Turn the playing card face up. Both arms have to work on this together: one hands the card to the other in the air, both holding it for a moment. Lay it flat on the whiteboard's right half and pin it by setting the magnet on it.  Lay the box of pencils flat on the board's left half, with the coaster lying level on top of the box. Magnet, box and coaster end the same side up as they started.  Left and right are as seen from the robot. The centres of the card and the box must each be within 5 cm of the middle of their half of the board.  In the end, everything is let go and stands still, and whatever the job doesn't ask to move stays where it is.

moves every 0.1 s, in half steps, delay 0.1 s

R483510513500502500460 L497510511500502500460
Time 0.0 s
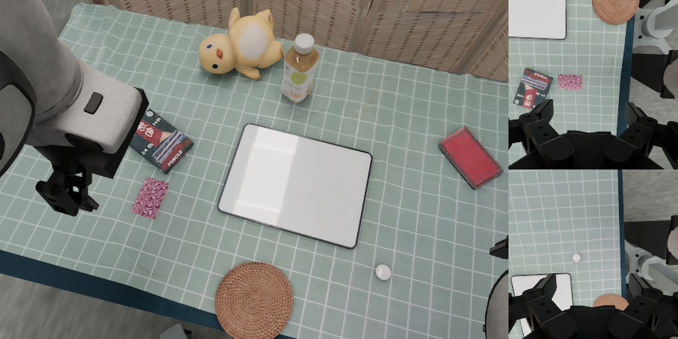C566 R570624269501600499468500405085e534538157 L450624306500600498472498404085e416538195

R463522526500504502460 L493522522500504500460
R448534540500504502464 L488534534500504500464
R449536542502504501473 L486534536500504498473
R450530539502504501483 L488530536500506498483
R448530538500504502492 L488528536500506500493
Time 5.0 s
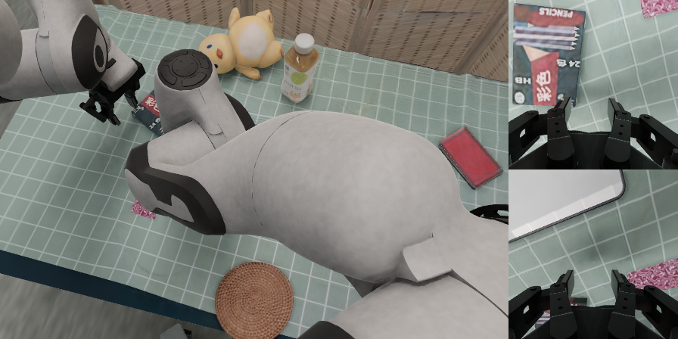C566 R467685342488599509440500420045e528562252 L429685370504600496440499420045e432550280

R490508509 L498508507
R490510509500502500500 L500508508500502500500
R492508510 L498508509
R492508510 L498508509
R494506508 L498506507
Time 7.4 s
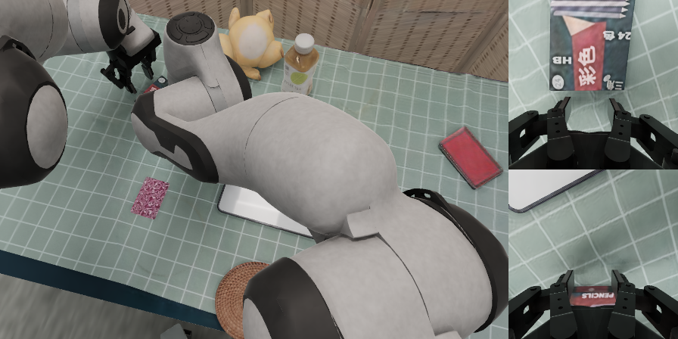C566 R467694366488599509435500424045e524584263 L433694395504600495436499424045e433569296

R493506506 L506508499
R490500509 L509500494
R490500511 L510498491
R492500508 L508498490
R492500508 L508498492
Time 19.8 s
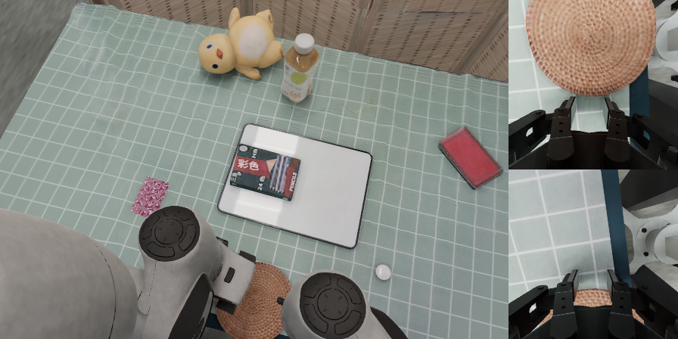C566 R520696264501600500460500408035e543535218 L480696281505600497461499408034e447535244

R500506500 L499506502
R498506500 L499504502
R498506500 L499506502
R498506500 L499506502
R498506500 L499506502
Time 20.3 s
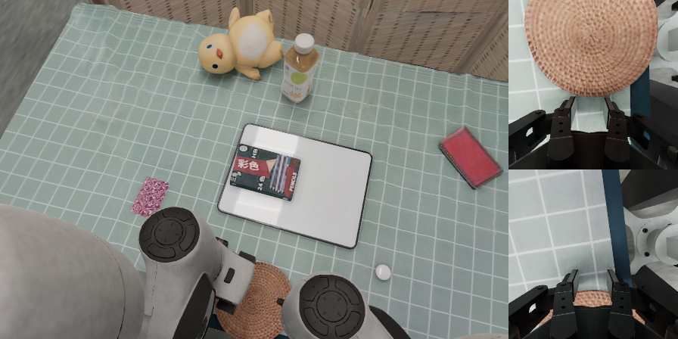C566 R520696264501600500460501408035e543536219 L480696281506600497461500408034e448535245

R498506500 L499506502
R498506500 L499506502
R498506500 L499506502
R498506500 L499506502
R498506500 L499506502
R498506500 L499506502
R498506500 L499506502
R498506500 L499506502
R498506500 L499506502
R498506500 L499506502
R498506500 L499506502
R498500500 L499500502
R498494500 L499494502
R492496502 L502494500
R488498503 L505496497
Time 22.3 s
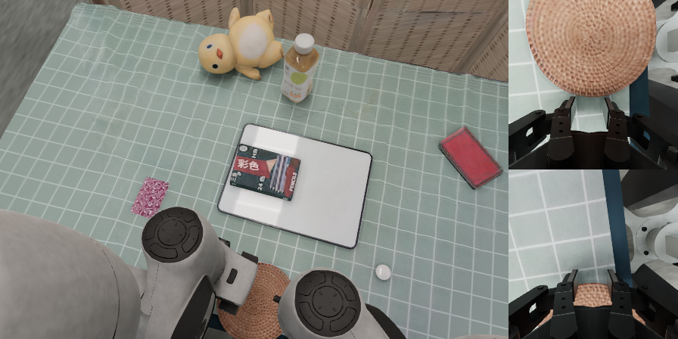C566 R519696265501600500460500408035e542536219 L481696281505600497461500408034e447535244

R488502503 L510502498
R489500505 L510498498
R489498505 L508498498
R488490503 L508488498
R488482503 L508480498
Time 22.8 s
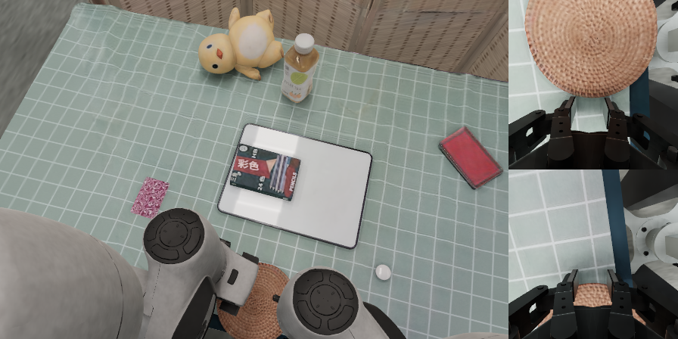C566 R519696265501600499460499409035e542535218 L481696281505600497461500408034e447535244

R491470504 L509468496
R490464502 L507464496
R488476503 L507476496
R488490503 L506490499
R489502505 L508500498
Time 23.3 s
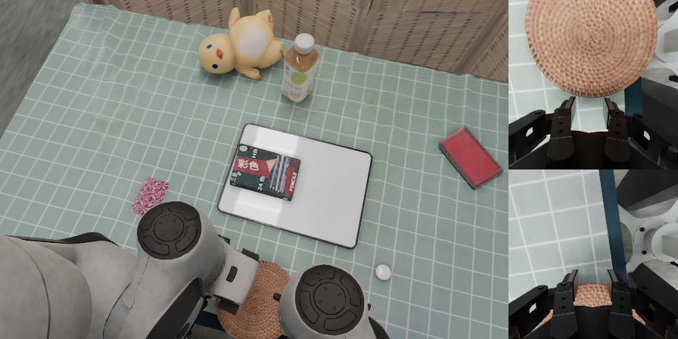C566 R519690264501600499460500408035e538533208 L481690281505600497461499408034e440532239

R491500506 L510500500
R492498508 L510498500
R491498506 L508498500
R491498506 L508498500
R491498506 L508498500
R491498506 L508498500
R491498506 L508498500
R491498506 L508498500
R491498506 L508498500
R491498506 L508498500
R492482518 L509480512
R493464531 L510464524
R493464555 L510464549
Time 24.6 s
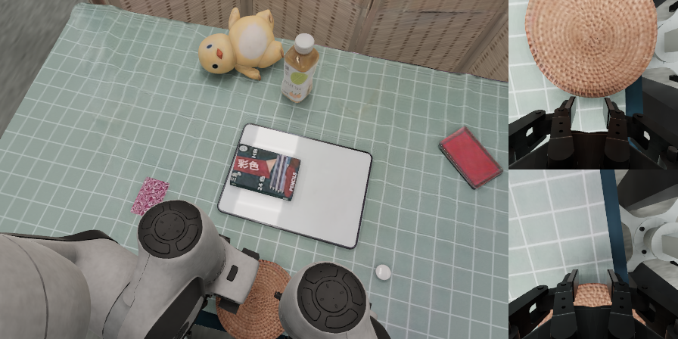C566 R519689266501600499460499409035e538533209 L481688282505600497461500408034e439532239

R491480570 L510480564
R495496569 L513494563
R497500571 L515498562
R495496569 L512496563
R492498574 L511498567
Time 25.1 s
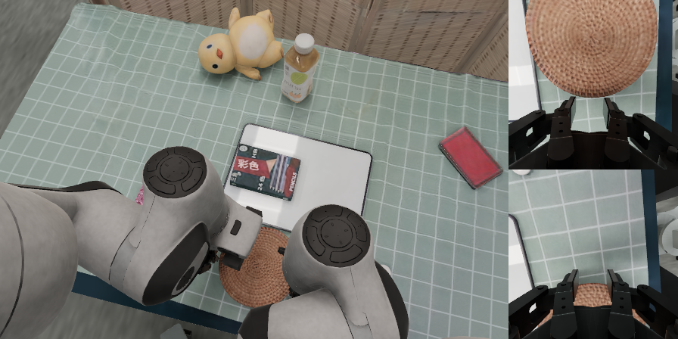C566 R520684281501600499460500408035e541534213 L482684297505600498461500408034e438533242

R494502576 L513500569
R496502575 L515500568
R494500574 L512500567
R494500574 L512500567
R494500576 L513498569
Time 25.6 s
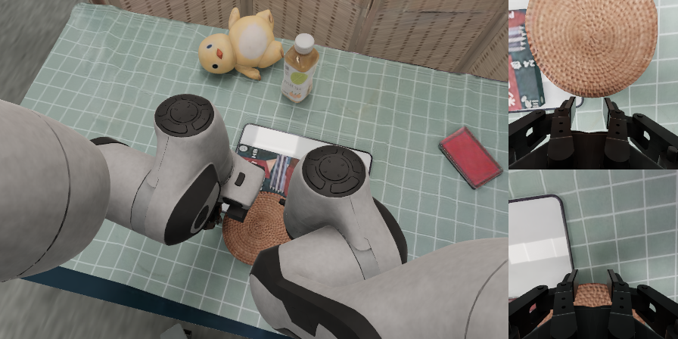C566 R522685299501600499460500408035e547538225 L484685316505600498461500408034e443536251

R494500576 L512498567
R494500574 L512500567
R495500573 L512500567
R495500573 L512500567
R495504571 L513504563
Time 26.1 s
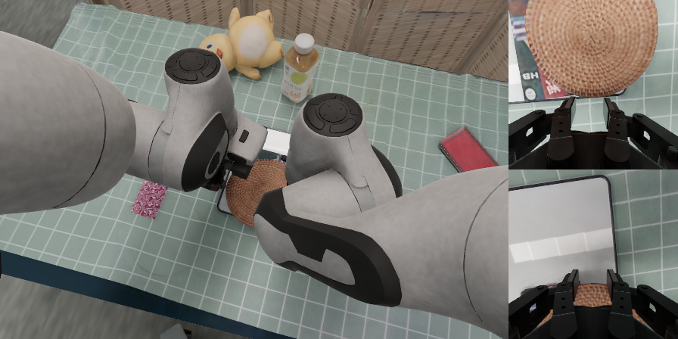C566 R523684317501600499460500408035e550544235 L485684334505600498461500408034e447540260

R495508561 L512506555
R493508553 L512508547
R492504533 L511504526
R491510523 L510510514
R491516515 L508518508
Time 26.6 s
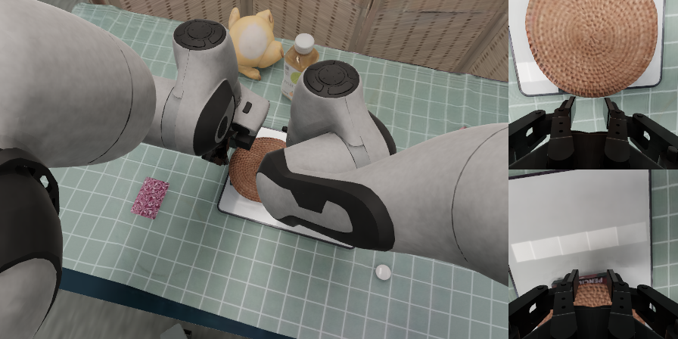C566 R524686329501600499460499408035e551550243 L486686346505600498461500408034e450545268

R490520517 L509520510
R491518513 L508518506
R492512508 L508512500
R491508504 L508508498
R493504504 L504504501
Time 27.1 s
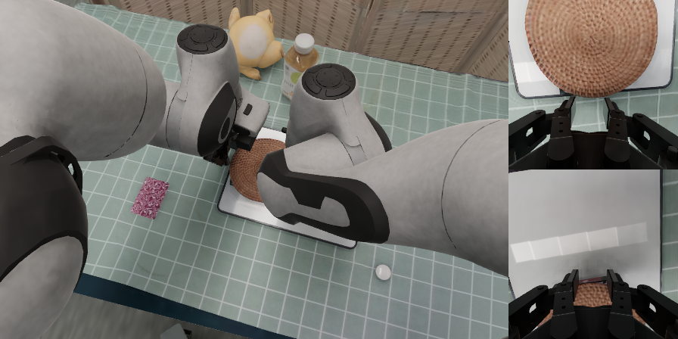C566 R524690331501600499460499408035e552553246 L486690347505600497461499408034e452548270

R497500503 L501500504
R502500500 L495498505
R509500496 L491500504
R509500496 L491500504
R504498499 L494500501
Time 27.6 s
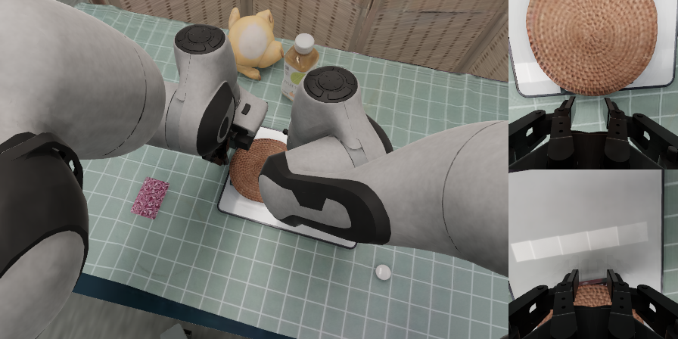C566 R525691331500600499460499408035e552553246 L485691348505600497461500408034e452548271

hold
hold
hold
hold
hold
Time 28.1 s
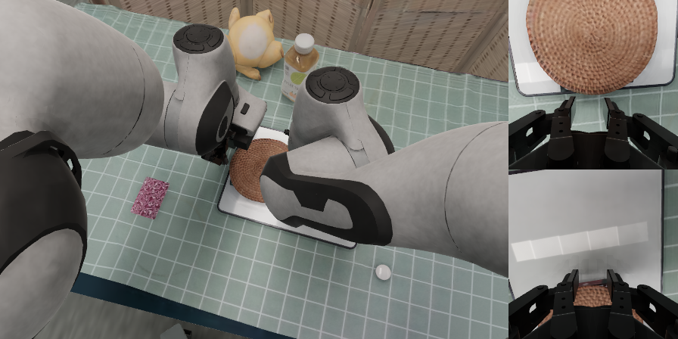C566 R525690331500600499460500408035e552552246 L485691348505600497461500408034e451548271

hold
hold
hold
R503474495500500502540 L496478499500504500534
R504450493500498502540 L493454498500508502534
R513446476502496508536 L479458491500522502531
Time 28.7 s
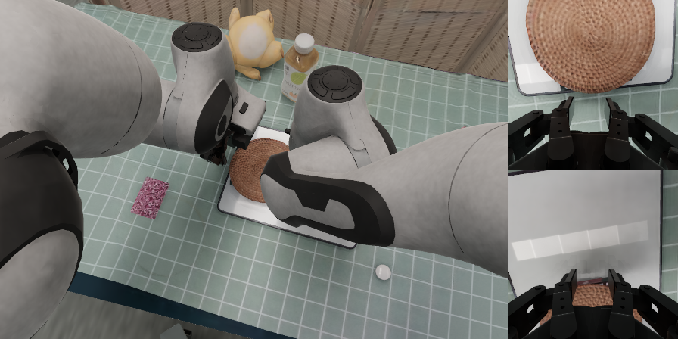C566 R525688331499600500460500408043e553551244 L485688348505600497459500409042e450547270

R517464461503496512527 L467480483502534501522
R521484453504496516518 L460506479502536500512
R522482455506496515509 L461504483502536500500
R515476459506496515500 L465496484502538501500
R516476457506496515500 L465496484502538501500
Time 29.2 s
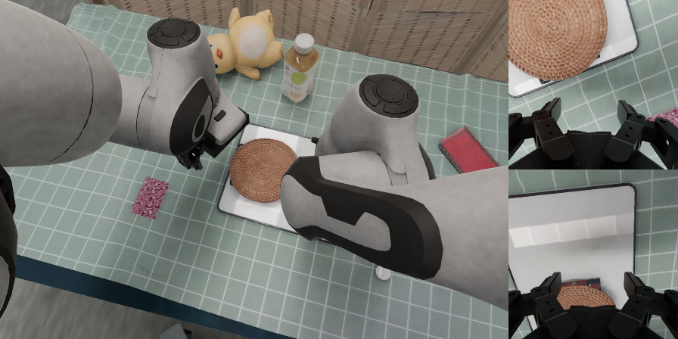C566 R530679321489599503464499407074e555543232 L476684344504600497433500426068e445543266

R519478458504494516500 L465500482502538501500
R519478458504494516500 L465502482502538500500
R519476458504496516500 L463502484502538500500
R518476456505496513500 L465502484502538500500
R517476459506494515500 L463502484502538501500
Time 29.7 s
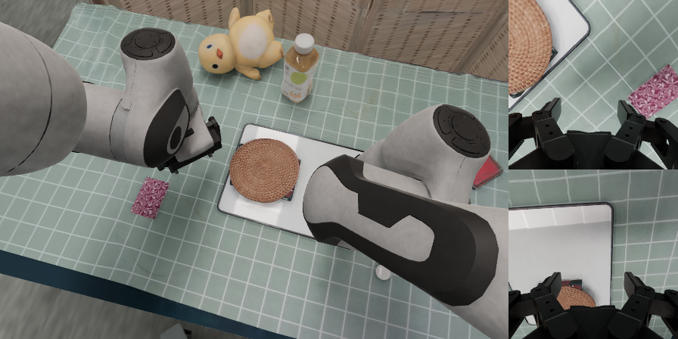C566 R535673311476597507467499405074e554536220 L467685339502600497411501455068e440540263

R515476459506494515500 L465504482502538501500
R517476459504496516500 L465506482502538501500
R519476458504496516500 L465506484504538499500
R515476459504494516500 L463506484504538499500
R517476461506494515500 L463508482502538500500
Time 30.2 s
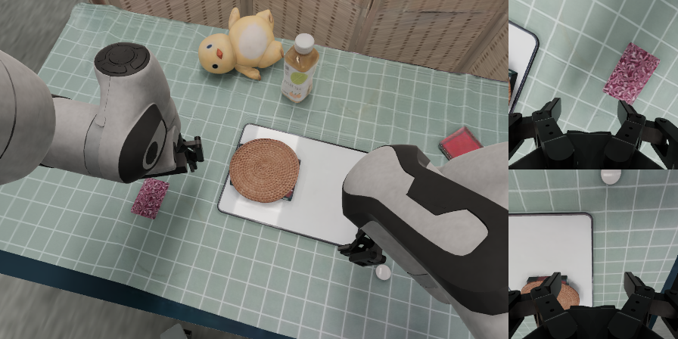C566 R540668300464593509472499404074e544532208 L457686335501600498401501489068e437538261

R518478463505496513500 L467508483502534501500
R513482468505496511500 L475506490502528501500
R510486475502496510500 L479504491502524500500
R503490489501498506500 L488502495500512500500
R504490491501498506500 L491502496502510500500
